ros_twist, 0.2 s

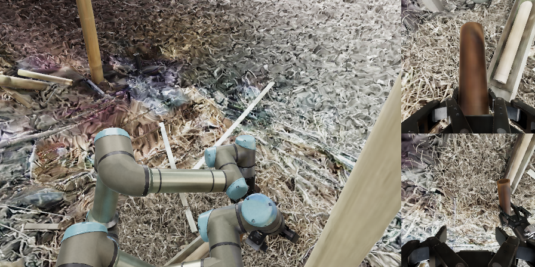R 373 -259 413, 50 -1 -86, 0 100 -1, 88. L 500 -72 168, -27 -29 -92, -31 93 -21, 53. Camera -211 -458 1352, 54 48 -69, 66 -75 0

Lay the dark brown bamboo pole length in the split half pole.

right_twist: {linear: {x: 0.000, y: 0.000, z: 0.000}, angular: {x: 0.00, y: 0.00, z: 0.00}}
right_gripper: {position: 0.088}
left_twist: {linear: {x: -0.296, y: 0.062, z: -0.079}, angular: {x: -0.14, y: -0.05, z: -0.65}}
left_gripper: {position: 0.013}
